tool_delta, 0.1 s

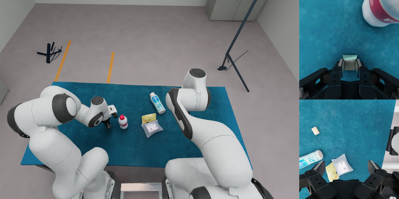R 209 836 479, -1 100 0, 4 0 -100, 85. L -277 1127 522, 0 100 0, 48 0 -87, 24. Camera 1154, 2 83 56, 100 -3 0

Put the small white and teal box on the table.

L499499500500500500483
